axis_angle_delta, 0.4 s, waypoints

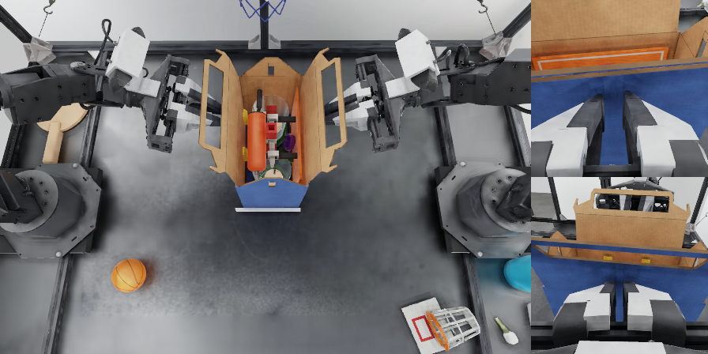R 119 -90 217, -12 95 -29, 99 13 2, 6. L 119 76 220, -11 -95 -30, -99 11 1, 13. Camera -127 0 688, 29 1 -96, 0 -100 -1

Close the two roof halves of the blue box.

right position: 0.1 2.8 0.9; rotation: -0.97 -0.24 -0.01 6.6; gripper: 0.7
left position: -0.1 -2.9 0.4; rotation: 0.97 -0.24 -0.06 6.5; gripper: 1.2
